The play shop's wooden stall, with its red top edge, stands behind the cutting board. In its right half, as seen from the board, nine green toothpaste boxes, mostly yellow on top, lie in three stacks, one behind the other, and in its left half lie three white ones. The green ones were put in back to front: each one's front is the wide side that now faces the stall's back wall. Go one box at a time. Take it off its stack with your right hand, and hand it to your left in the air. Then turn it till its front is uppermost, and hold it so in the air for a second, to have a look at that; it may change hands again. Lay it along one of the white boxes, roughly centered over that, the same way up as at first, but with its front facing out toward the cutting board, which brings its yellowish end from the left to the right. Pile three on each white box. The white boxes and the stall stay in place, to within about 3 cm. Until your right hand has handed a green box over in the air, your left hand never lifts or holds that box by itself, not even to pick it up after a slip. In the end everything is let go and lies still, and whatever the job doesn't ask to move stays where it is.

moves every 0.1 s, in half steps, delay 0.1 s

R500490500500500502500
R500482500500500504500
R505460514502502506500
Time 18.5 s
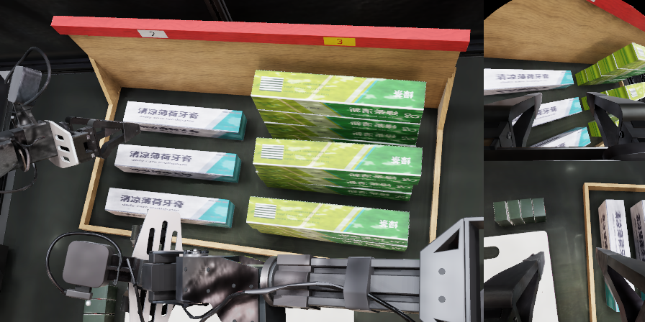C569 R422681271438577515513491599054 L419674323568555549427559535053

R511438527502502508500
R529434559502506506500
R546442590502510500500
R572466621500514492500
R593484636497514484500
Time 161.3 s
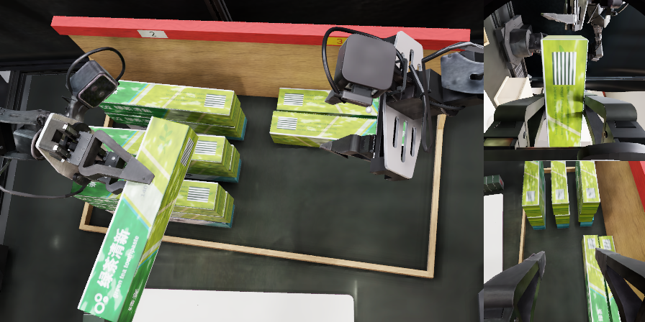C569 R490652308422562511515501599053 L445640290595501470498600500033

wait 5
L500500500502500506490
L500500500505500512490
L500502500511500527490
L498496498518500541490
R502504500 L494494498527506555490
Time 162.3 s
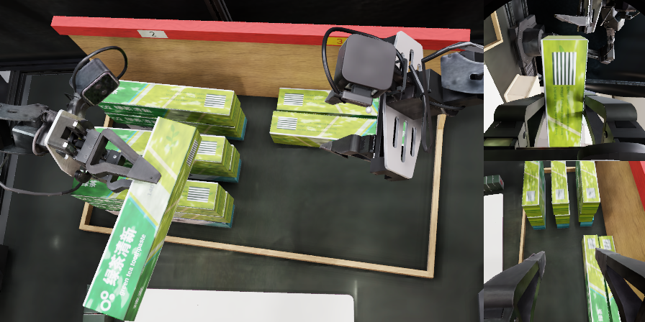C569 R490652308422562511515501599053 L446643291594515470485599501033

R500506500500502498500 L494500498533514564490
R502524508503504488500 L489508517544530574490
R505540514507504478500 L486516533552544582490
R505566522510506465500 L479536559560556585490
R505582528512506457500 L476542577564564583490
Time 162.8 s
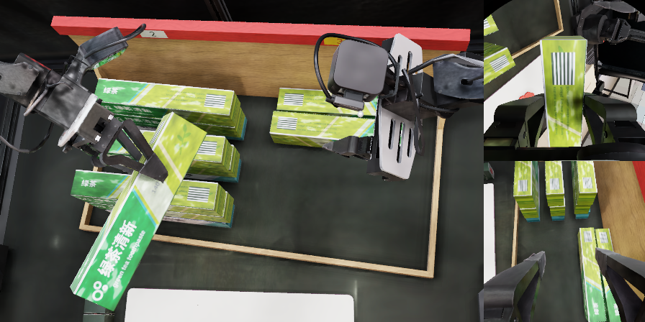C569 R491657310429569514517497598053 L444644294565568465440574531033

R508594534518506449500 L474542591568572573490
R510598540519508445500 L473538599569578565490
R508596544523506445500 L475536603568582547490
R506592546523504445500 L477532605564582535490
R504580542522502451500 L481526601553576517490
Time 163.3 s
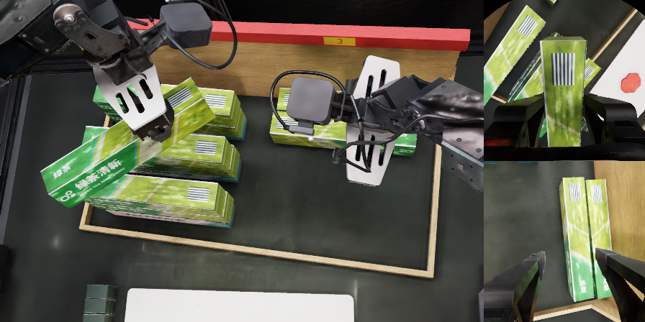C569 R495681317464590525521482596053 L439655315506599489455513589033

R502568538520502457500 L483526597543572510490
R497542530517500469500 L486522583526564503490
R495524522513498479500 L483524571512554501490
R495506516510498492500 L485524553506538500490
R492496510506498498500 L488524535504528500490
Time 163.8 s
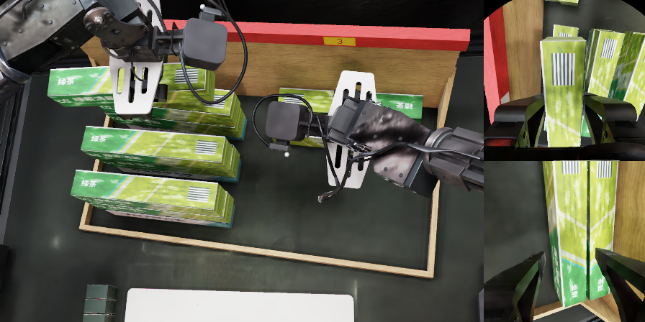C569 R496696322490594533517468593053 L437661331501600509507491599033

R490490508 L497522516504516500490
R490488506 L504520506504508500490
R490486506 L508524504
R490488506 L510532500
R492488504 L512534499
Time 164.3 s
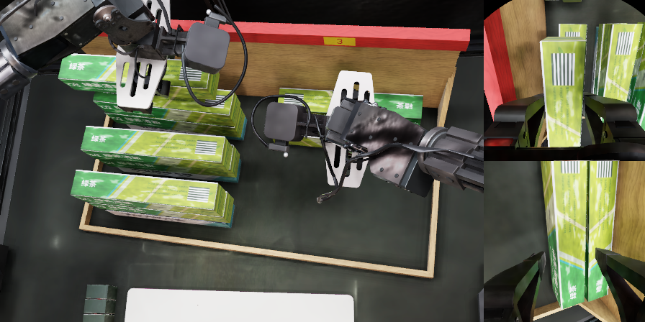C569 R496696322491594534516468593053 L437667335502600510516490598033

R494492502 L514534499
R496494502 L512528497
R498494502 L510524498
R498496502 L506514498
L504510498
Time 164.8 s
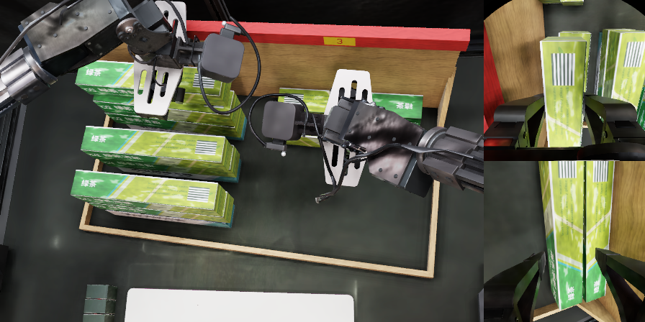C569 R496695323490593535516467593053 L440673336502600510517490598033

L502504498502500500520
L500502496502500500520
L500500498502500500514
hold
L498498498
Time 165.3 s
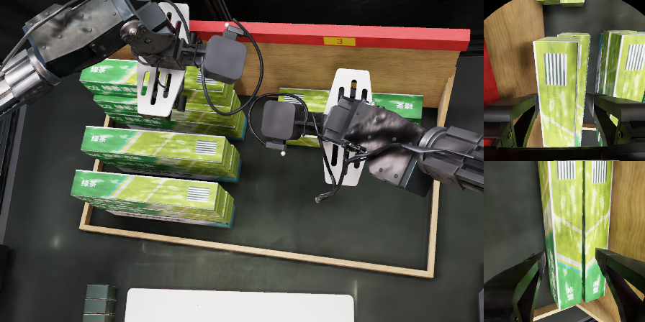C569 R495695323490593535516467593053 L440674336502600510517490598052

L498498498
L500498496
L500494498
L500492498
L500492498
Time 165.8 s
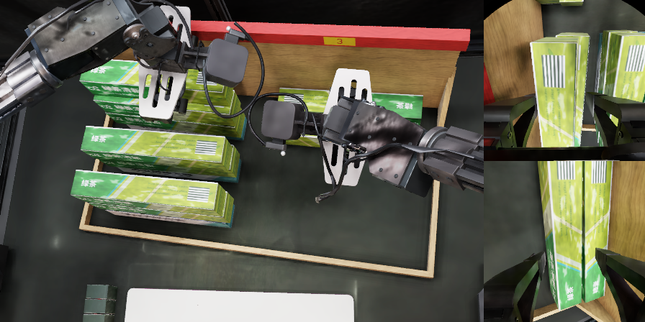C569 R495695323490593535516466593053 L440675335501600510517490598052

L500490500
L500490500
L500490502
L500492502
L500494500
L500494502
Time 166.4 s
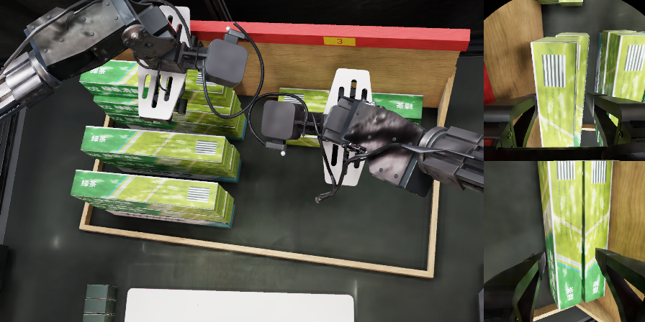C569 R495695323490593535516466593053 L440675335501599510517490598052

hold
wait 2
R500502500 L498490500
R502504500 L492482498
R500512498 L484460501
R502520498 L478446501
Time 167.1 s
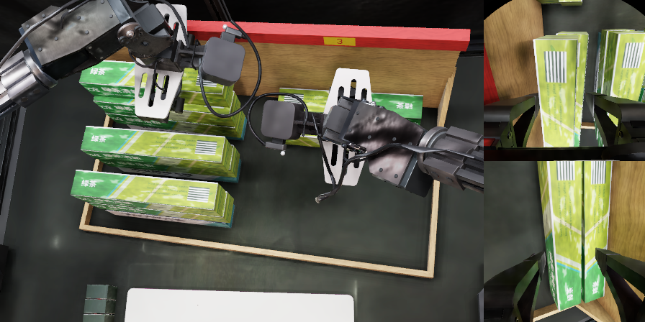C569 R495695323489593536516466593053 L439673335502599510517490598052

R504530496 L478438493500492500500
R508538494 L479432487500486498500
R508542492 L486440469498468498500
R510542492 L494450452498454500500
R510540492 L504458426494436500500
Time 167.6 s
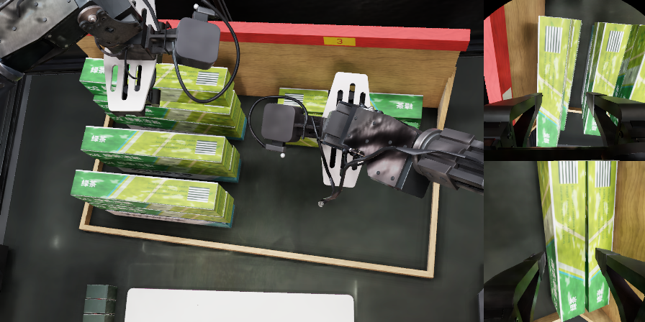C569 R494699324488592537517465592053 L435660331500600509502491600052

R510536492 L508458412492424498500
R508530490 L507454402492410496500
R510526492 L505454400494400494500
R510520492 L505452402494390494500
R510516490 L503460404494386494500
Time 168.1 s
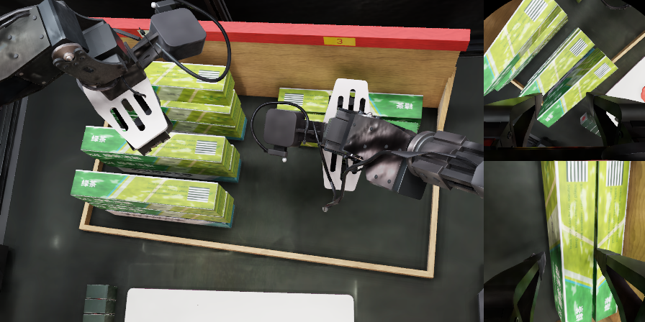C569 R494703324488592537517465592053 L436650310499600503435497576052

R509514488 L502470416490384496500
R507514482 L502472426488386497500
R505512478 L499480448482390497500
R505512474 L498486466478394497500
R507510476 L499496486476406499500
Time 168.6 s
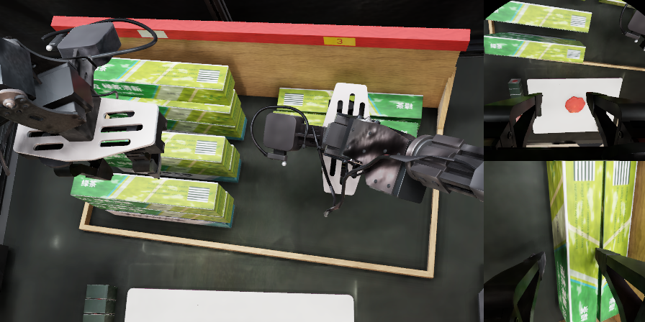C569 R494703322489592536517466592053 L437640293506600496400506493052

R507508476 L500502500474414499500
R507510478 L498510508476430501500
R507510482 L498512508478442501500
R509510486 L498518508484462503500
R509508488 L500518506488478503500
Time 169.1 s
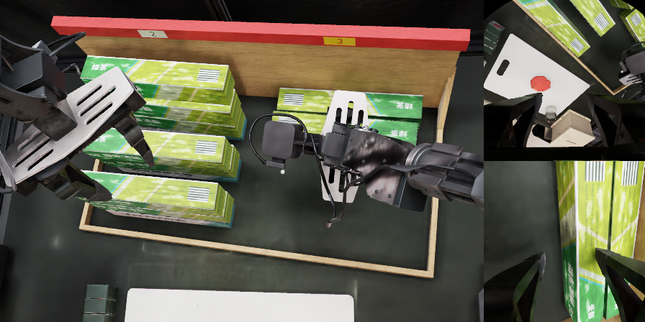C569 R494703320489592537517465592053 L437637291516598485421504439052

R509508488 L500518506492490504500
R508508490 L498518508496494504500
R508510492 L498518508498496504500
R508508494 L498518510498496506500
R506506494 L498518510498498506500
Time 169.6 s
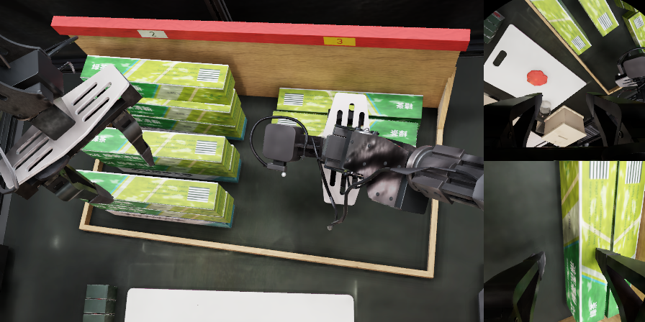C569 R494704319489592536516466592053 L437637291518597483425502434052

R504506496 L498516508
R504504498 L500516504
R502504498 L502516502
L502512502
L502510500
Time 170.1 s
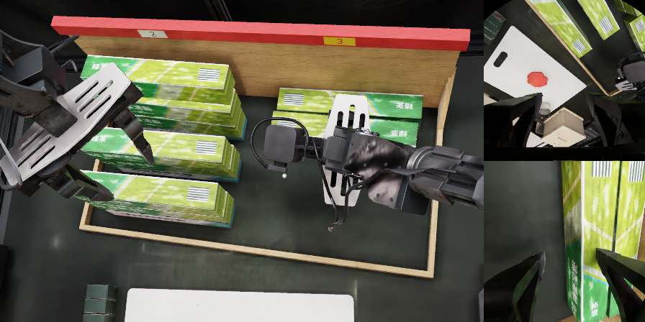C569 R494704318489593536516466593053 L437639291516597483426501433052

L500504500
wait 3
R502500502
R502498502
R502496510
R503496518
R505496526
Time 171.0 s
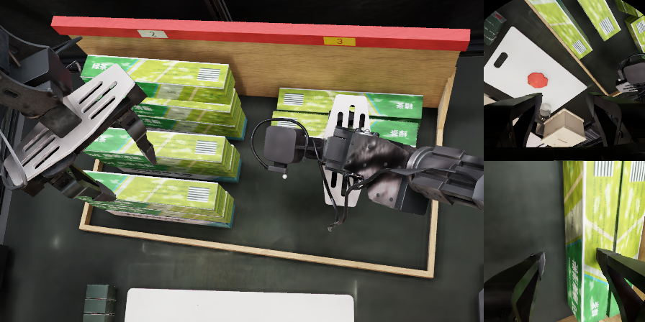C569 R494704318489593536515466593054 L437639292516597483426500433052

R506494534
R506496534
R505498530
R505504526
R505508524
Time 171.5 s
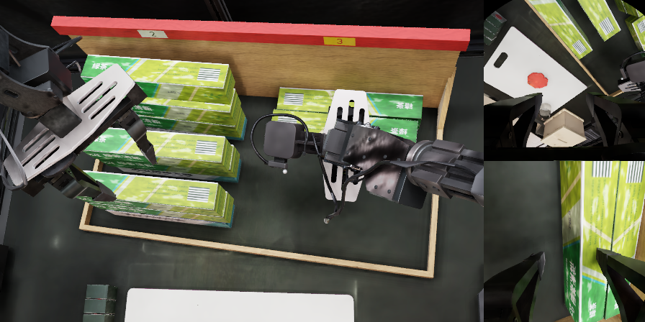C569 R494704320489593535515467593054 L437640292516597483426500433052

R507508522
R507510518
R507510516
R507510514
R506508510
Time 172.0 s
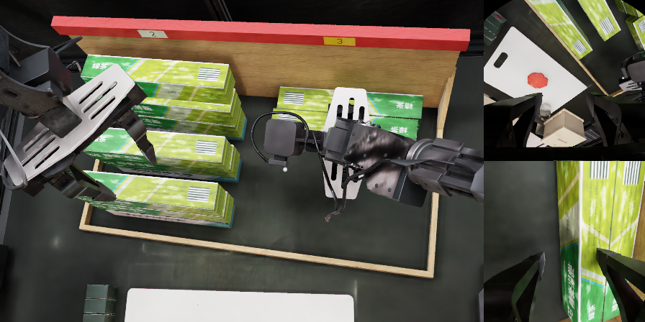C569 R494704321489593536515466593054 L437640292516597483426500433052

R506508506
R506510500
R504508496
R504508490
R503508488
